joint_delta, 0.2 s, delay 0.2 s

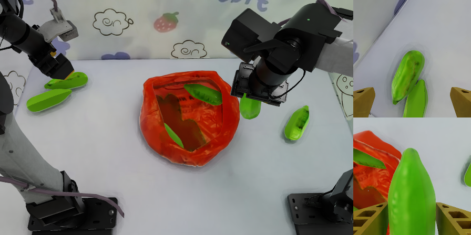R joints 47 91 78 -70 15 63, 239 -111 163, 26 -8 -96, -28 -96 0, 48. L joints 18 108 87 -63 18 66, 376 376 118, 20 -26 -95, -76 -65 2, 85. Camera -68 85 644, 46 -3 -89, -2 -100 3

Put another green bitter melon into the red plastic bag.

R500500496503505501489 L508518529492530537499
